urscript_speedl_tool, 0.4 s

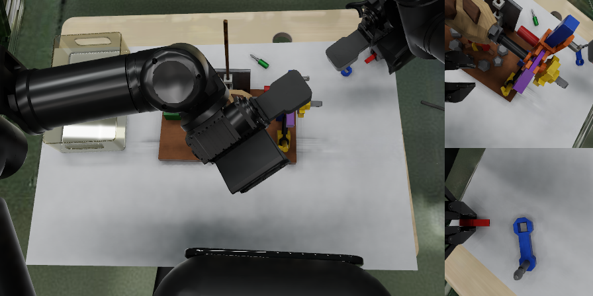R 310 805 463, 21 97 13, -52 0 85, 10. L 8 685 212, 19 96 22, 53 9 -84, 20. Camera 821, -6 96 29, 100 6 0

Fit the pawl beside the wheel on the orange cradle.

speedl(in_tool([0.003, -0.018, -0.060, -0.14, 0.07, -0.03]), a=5) # right
rq_move(255) # right
speedl(in_tool([0.000, 0.000, 0.000, 0.00, 0.00, 0.00]), a=5) # left
rq_move(203) # left
